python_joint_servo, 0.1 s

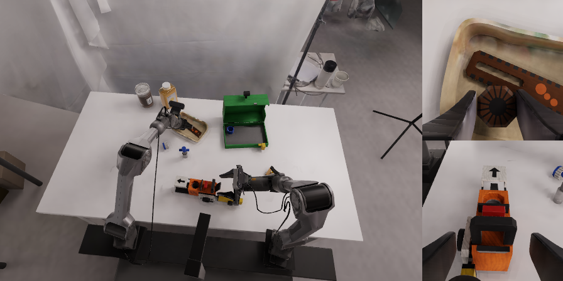R joints 31 96 -25 -84 -57 28, 198 -60 118, 8 89 -45, 100 -8 1, 69. L joints -15 131 -99 -4 31 2, 545 160 41, 49 -14 -86, -26 -97 1, 34. Camera -150 -30 1059, 51 2 -86, 6 -100 1
right.servo_j([0.533, 1.680, -0.435, -1.471, -0.997, 0.484])
right.gripper.move(0.069)
left.servo_j([-0.263, 2.287, -1.736, -0.066, 0.549, 0.042])
left.gripper.move(0.034)

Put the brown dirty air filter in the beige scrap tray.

left.servo_j([-0.268, 2.297, -1.725, -0.072, 0.545, 0.045])
left.gripper.move(0.000)
